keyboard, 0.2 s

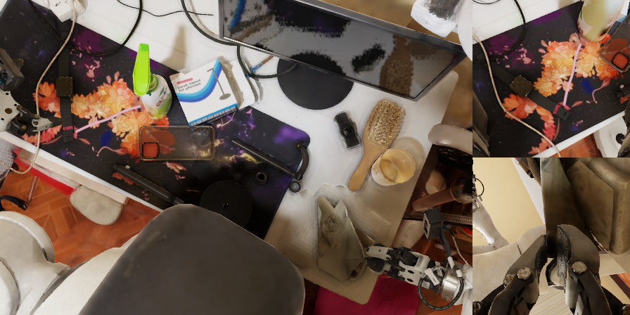R 274 1208 2, -86 37 35, 20 88 -43, 8. L -362 1069 298, 65 58 49, 62 -3 -78, 120. Camera 1279, 0 99 16, 100 0 0

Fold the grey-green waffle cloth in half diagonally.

R> s1 x8
